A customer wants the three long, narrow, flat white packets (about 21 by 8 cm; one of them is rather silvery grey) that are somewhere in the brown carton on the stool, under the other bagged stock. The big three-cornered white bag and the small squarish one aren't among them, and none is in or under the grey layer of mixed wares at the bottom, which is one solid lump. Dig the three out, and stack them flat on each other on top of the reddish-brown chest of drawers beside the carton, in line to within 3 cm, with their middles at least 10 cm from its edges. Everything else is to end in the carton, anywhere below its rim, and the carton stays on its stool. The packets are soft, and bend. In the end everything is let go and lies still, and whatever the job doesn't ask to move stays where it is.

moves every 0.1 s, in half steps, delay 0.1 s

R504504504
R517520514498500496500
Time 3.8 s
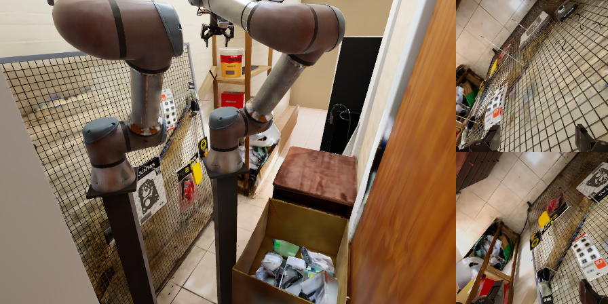C528 R486525563487586549403500474087 L384527534486587548404500472087

R539542528495502489500
R568572543492504483500
R603604556488504479500
R641634560482506474500
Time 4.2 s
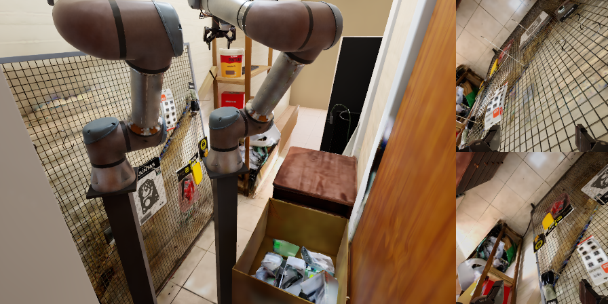C528 R491531567492588547403504475087 L384527534486587548404500472087

R679664558476506474500
R651636541480504480500
R678654525478504480500
R707674504474504481500
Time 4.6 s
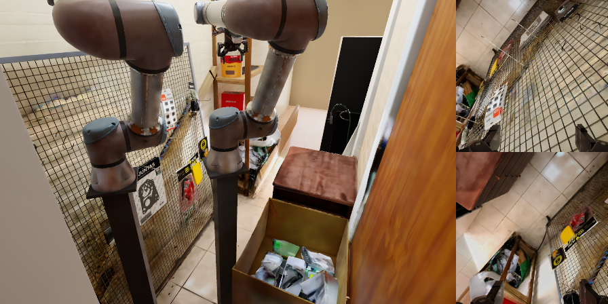C528 R510548573502592539404512476087 L384527534486587548404500472087

R669642496477504486500
R700668471473504487500
R723688437469504489500
R681654441475502492500
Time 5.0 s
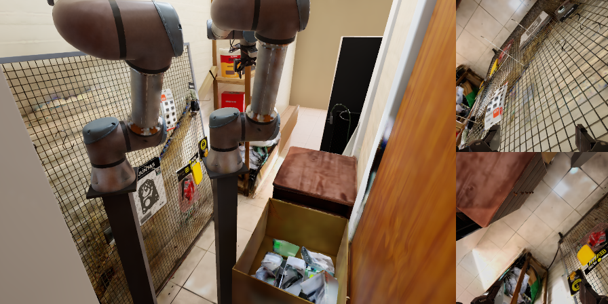C528 R534567572509595529404516476087 L384527534486587548404500472087

R700676405472502495500
R644628422480502498500
R662652387476502502500
R671670350473502505500
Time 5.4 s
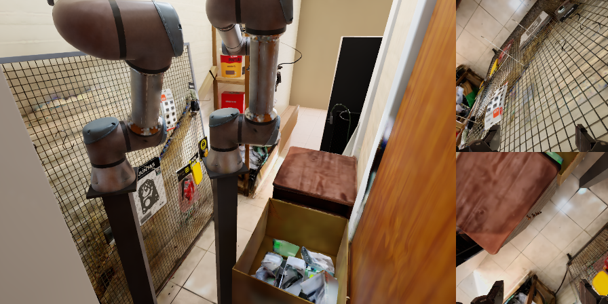C528 R555586563511598519404516475087 L384527534486587548404500472087

R637640373480502504500
R638652341479502508500
R624656319479502510500
R593622350483502508500
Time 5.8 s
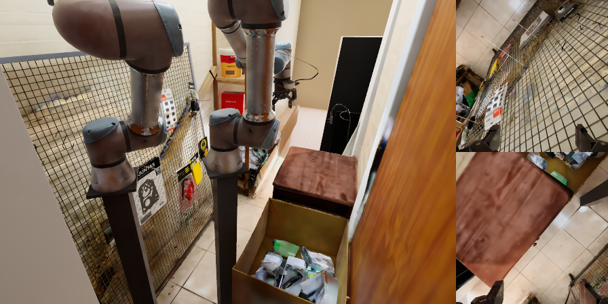C528 R574605546509599510404511475087 L384527534486587548404500472087

R582624335485502513500
R566618334487502513500
R554614332489502513500
R541600349491502513500
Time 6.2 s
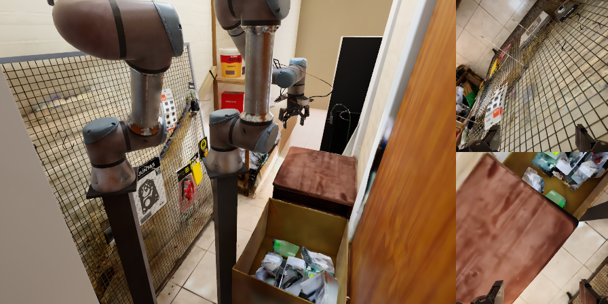C528 R584619526504600503403505475087 L384527534486587548404500472087

R528576382493502511500
R516550421495502508500
R506530454
R502516476
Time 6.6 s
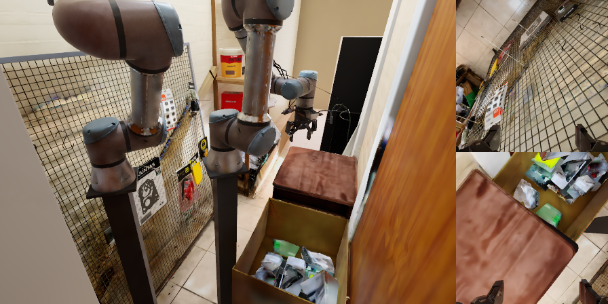C528 R587628512500600500403500476087 L384527534486587548404500472087

R501508488
R501504494
R500502496
hold
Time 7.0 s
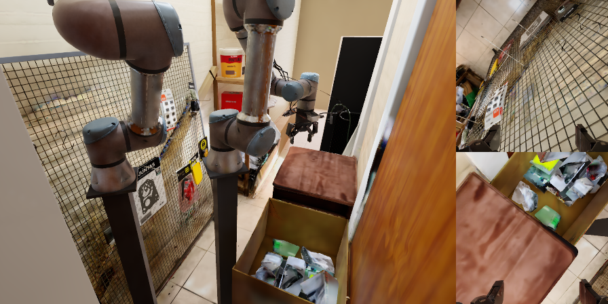C528 R587629511500600500403500476087 L384527534486587548404500472087

R505508494
R518524484500506500500
R538550463500516500500
R559582435500526500500
R574616401500538500500
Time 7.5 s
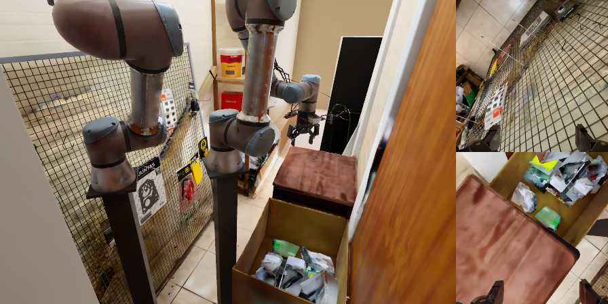C528 R590633508500600500402499480087 L384527534486587548404500472087

R584648363500548500500
R581678327500558500500
R560644355500546500500
R545662330500552498500
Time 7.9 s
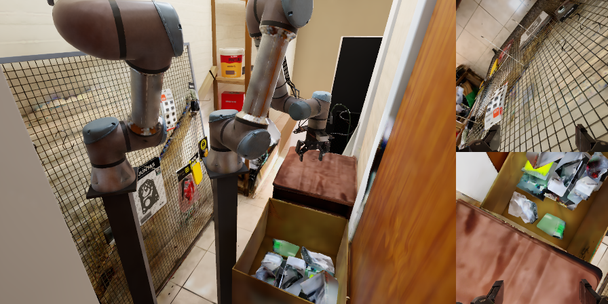C528 R600651491499600500400499500087 L384527534486587548404500472087

R523678303500556498500
R511644340500546498500
R488664312500552500500
R460678295500556500500
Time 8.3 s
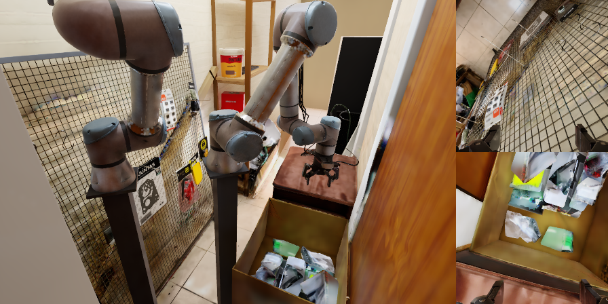C528 R602670471500600500402500520087 L384527534486587548404500472087

R460642333500546500500
R431656320500550500500
R403658320500552500500
R415624359500542500500
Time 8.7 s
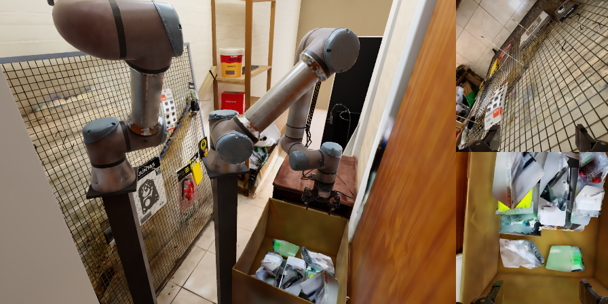C528 R596689448499600500409499540087 L384527534486587548404500472087

R395626359500544500500
R382620372500544500500
R373614381500542498500
R377600400500538498500
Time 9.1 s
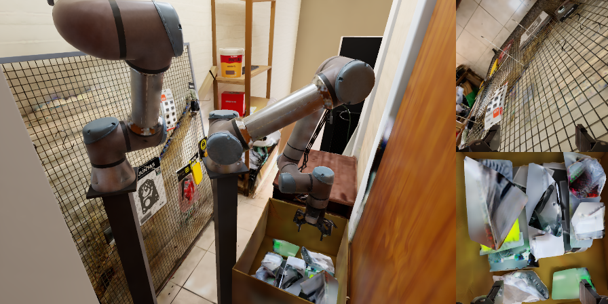C528 R583705431499600500418499557087 L384527534486587548404500472087

R403576426500530498500
R434550453500520500500
R462528474500512500500
R481514486
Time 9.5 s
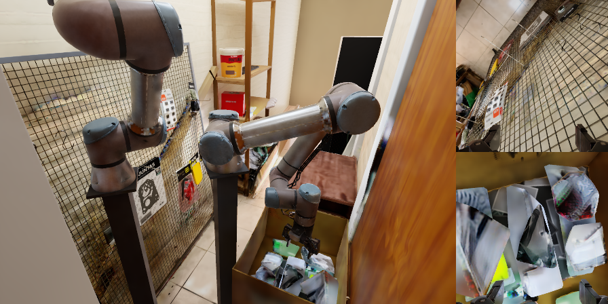C528 R571713423500600500425500566087 L384527534486587548404500472087

R493506493
R498504498
hold
hold
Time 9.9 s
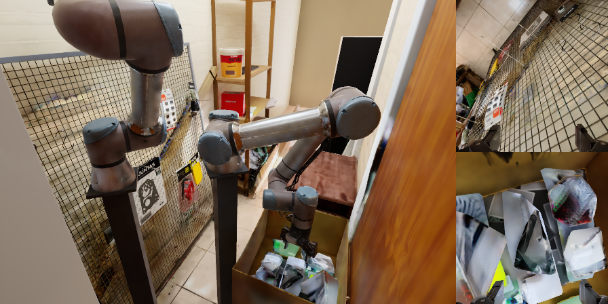C528 R570714422499600500426499567087 L384527534486587548404500472087

hold
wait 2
R497508494500500500490
R493518489500500500490
R488528483500502500490
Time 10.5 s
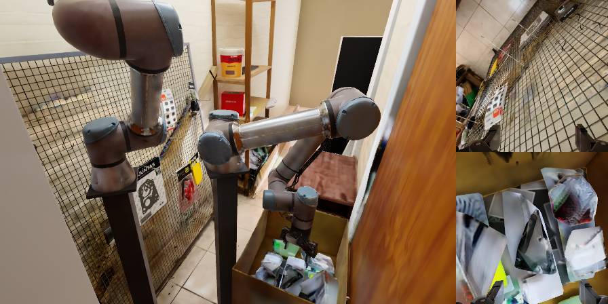C528 R570715422500600500426500567087 L384527534486587548404500472087

R484534478
R482536476500504500500
R480538476
R482534480
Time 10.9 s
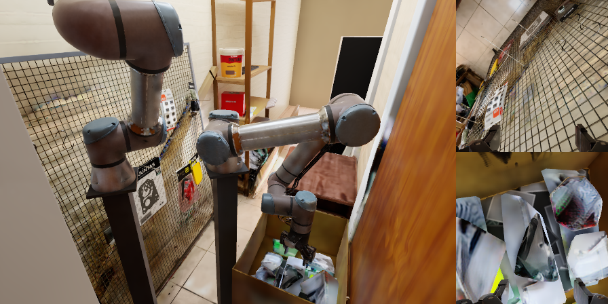C528 R569719419500600500427500568077 L384527534486587548404500472087

R484534480500504500500
R484536480
R484538480500504500500
R484540478
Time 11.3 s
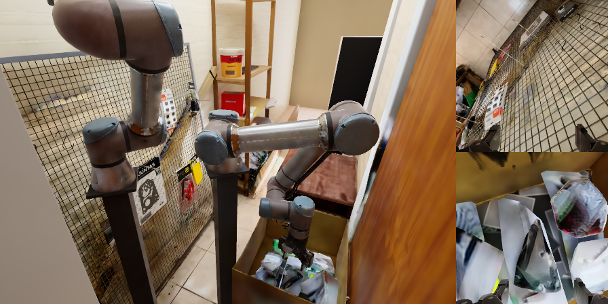C528 R567723417500600500428500569077 L384527534486587548404500472087

R484540480500504500500
R484538480
R486536483500504500500
R487526487
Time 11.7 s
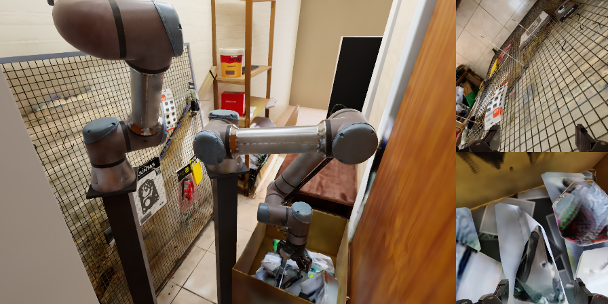C528 R565728415500600500429500570077 L384527534486587548404500472087

R491526489
R495524493
R496526496
R496526496
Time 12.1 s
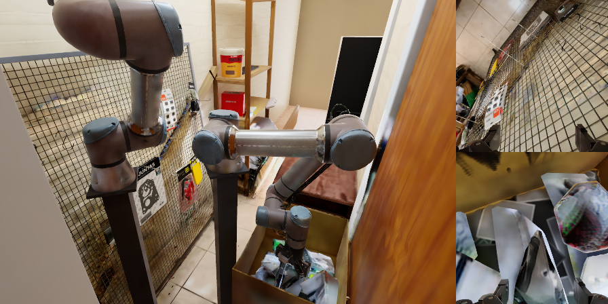C528 R564731414500600500429500571077 L384527534486587548404500472087

R496524498
R496522498
R498520498
R498518498
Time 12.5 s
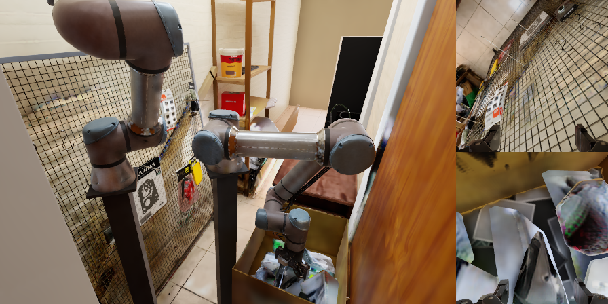C528 R564734413500600500429500571077 L384527534486587548404500472087

R498516498
R498514498
R498514498
R498512498
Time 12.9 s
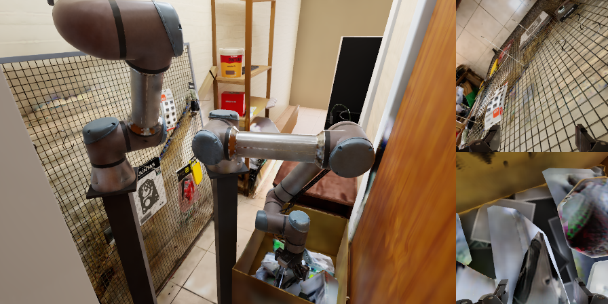C528 R564736413500600500429500571077 L384527534486587548404500472087

R498512498
R498510498
R498510498
R498508498
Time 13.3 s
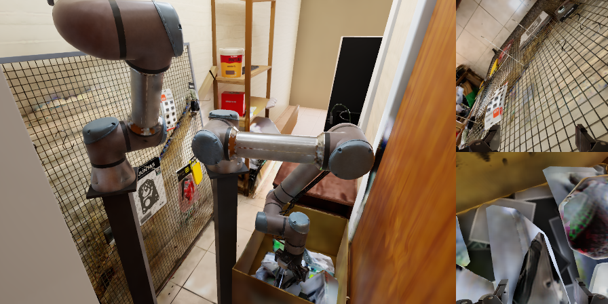C528 R564737413500600500429500571077 L384527534486587548404500472087

R498508500
R498508500
R498508500
R498508500
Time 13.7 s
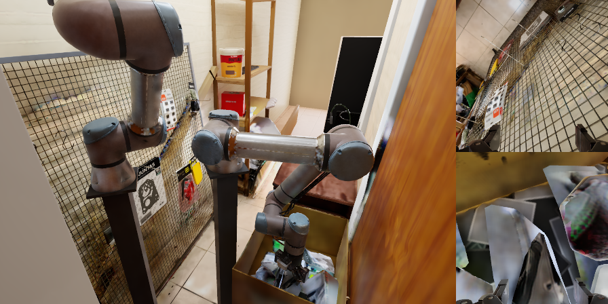C528 R564738413500600500429500571077 L384527534486587548404500472087

R498508498
R498508498
R498508498
R498506498
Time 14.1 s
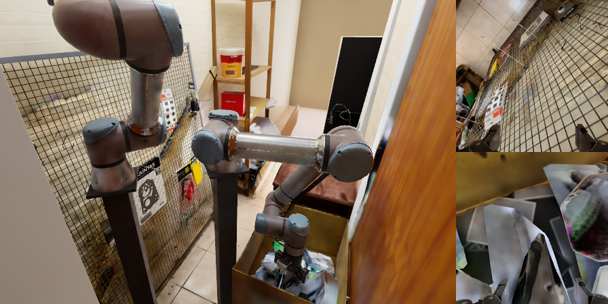C528 R564739413500600500429500571077 L384527534486587548404500472087

R498504500
hold
hold
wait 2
R500500500500500500460
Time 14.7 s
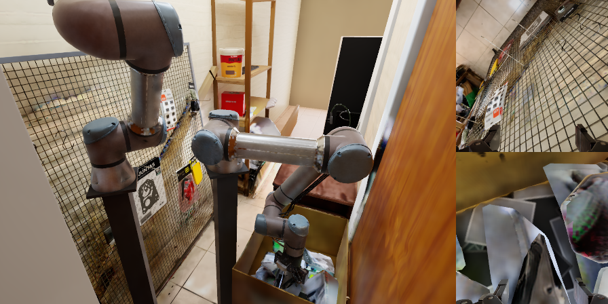C528 R563740413500600500429500571077 L384527534486587548404500472087

R500500500500500500460
R500500500500500500460
hold
R500500500500500500460
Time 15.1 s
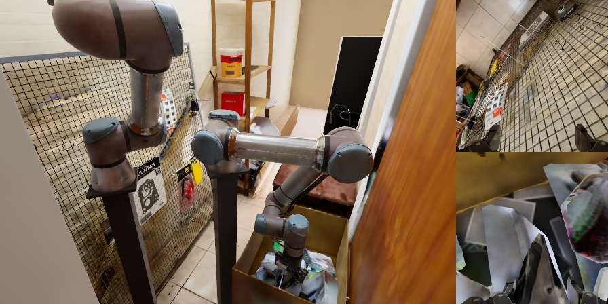C528 R563740413500600500429500571051 L384527534486587548404500472087

R500500500500500500460
R503462510500496500460
R506424519500490500460
R517404548502474500490
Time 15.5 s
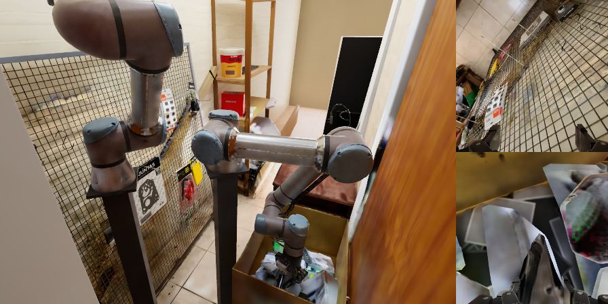C528 R563738413500600500429499570050 L384527534486587548404500472087

R529396571504460500490
R535398594506450501490
R540402606508442499490
R541404615508438499490
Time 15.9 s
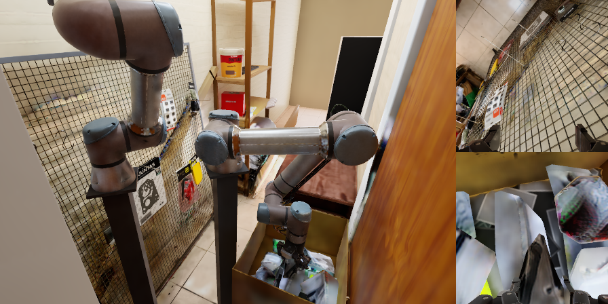C528 R567726422499600502418498558050 L384527534486587548404500472087

R541406618508436499490
R541406618508436501490
R541406620508436501490
R541408620508436501490
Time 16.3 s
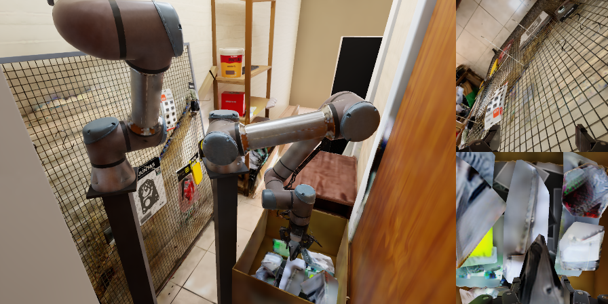C528 R572714436499600505406497534050 L384527534486587548404500472087

R541408620508436501490
R529430591506452501490
R520452562504466500490
R510472537502480500490
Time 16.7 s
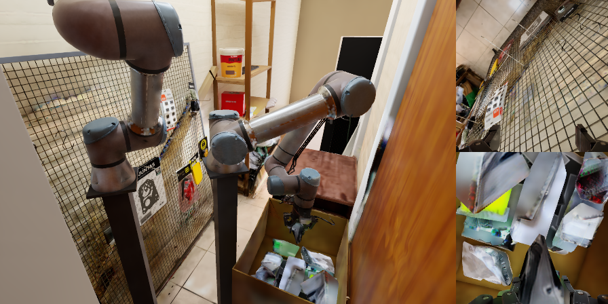C528 R576705448497600507401496511049 L384527534486587548404500472087

R504484518502490500490
R501492510
R501494506
R500498504
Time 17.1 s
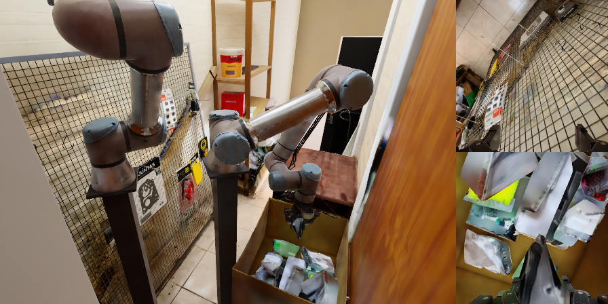C528 R577703451497600508400496507049 L384527534486587548404500472087

hold
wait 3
R504512502500496500490
R515546511504486498490
R530594527510468499490
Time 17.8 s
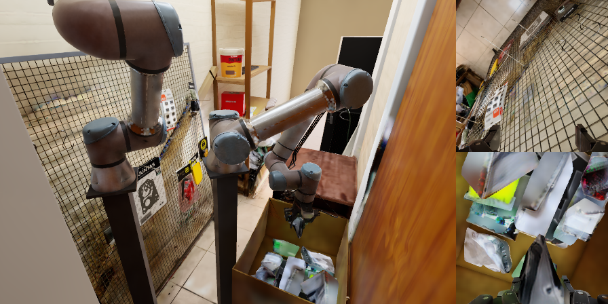C528 R577703451496600508400496506049 L384527534486587548404500472087

R540650544516450498490
R541698558522432496490
R532736567527422495490
R516752568529416495490
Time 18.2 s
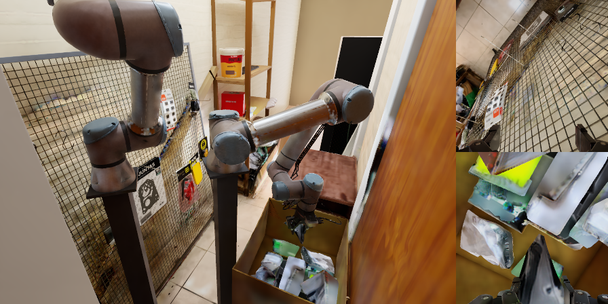C528 R582722457495599515401498483049 L384527534486587548404500472087

R503698553523436494490
R489688547521440494490
R482662538519448494490
R481632530515456493490
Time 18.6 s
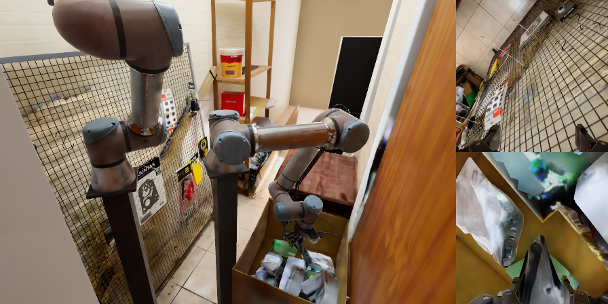C528 R583747463492597523410503456049 L384527534486587548404500472087

R484594521511470495490
R489558513506480497490
R493532507504490498490
R496516504
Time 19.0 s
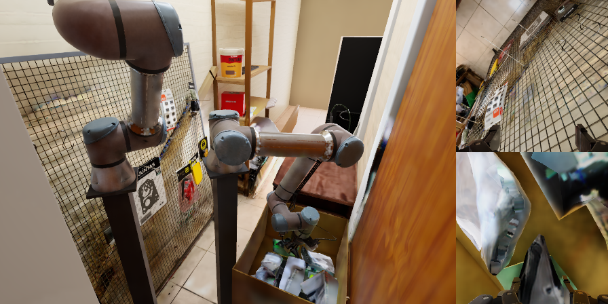C528 R581758466491596526416507446049 L384527534486587548404500472087

R498508502
R498504500
hold
hold
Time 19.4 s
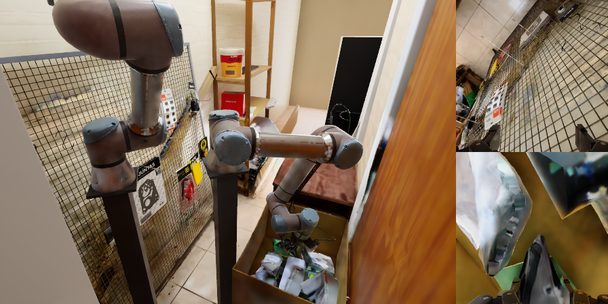C528 R581759466491596526417507445049 L384527534486587548404500472087

R500502498498500500539
R500502498498500500539
R500502498498500500539
R500500500500500500539
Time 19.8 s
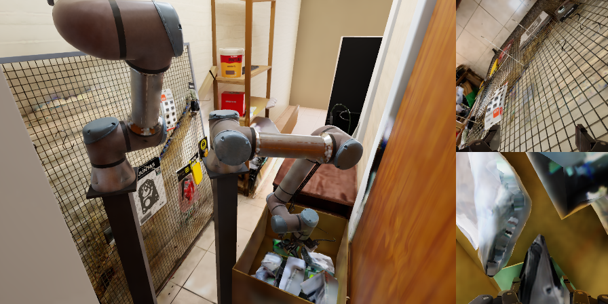C528 R581759466491596526417507445055 L384527534486587548404500472087

R502452500500500500532
R502404502500500500516
R501360492
R500332484
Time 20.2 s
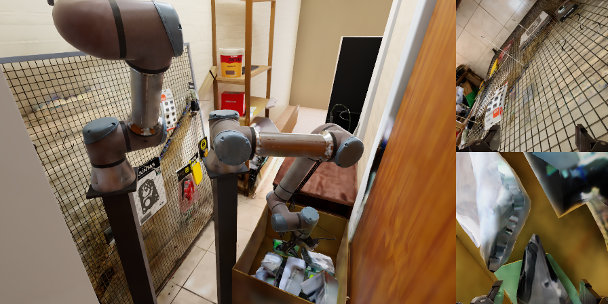C528 R581753466491596526417507445088 L384527534486587548404500472087

R495342465494516501500
R491358447486530501500
R485380428480544500500
R482396412476552500500
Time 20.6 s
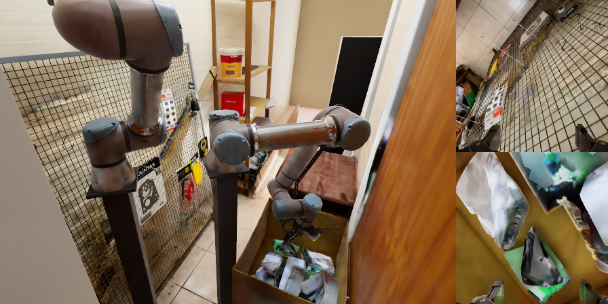C528 R580734461492597523413505451088 L384527534486587548404500472087

R481406402474558499500
R480412394474560501500
R480414392474562501500
R479416389472562501500
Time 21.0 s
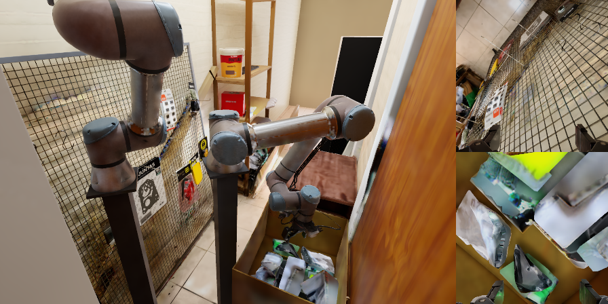C528 R578723449496599513404500473088 L384527534486587548404500472087

R484436416480546500500
R489456443486532499500
R493474467492518499500
R498486484496508500500
